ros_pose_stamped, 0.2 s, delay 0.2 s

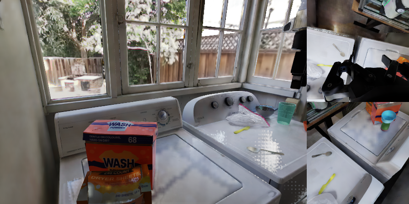R 320 -163 360, -4 3 -100, -30 95 4, 85. Camera 34 437 465, 88 -36 -30, -38 -93 1
pose: {position: {x: 0.3204, y: -0.1629, z: 0.3601}, orientation: {x: 0.152, y: -0.988, z: -0.020, w: 0.018}}
gripper: {position: 0.0846}

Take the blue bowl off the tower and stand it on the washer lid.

pose: {position: {x: 0.3418, y: -0.1355, z: 0.3493}, orientation: {x: 0.125, y: -0.992, z: -0.029, w: 0.013}}
gripper: {position: 0.0447}
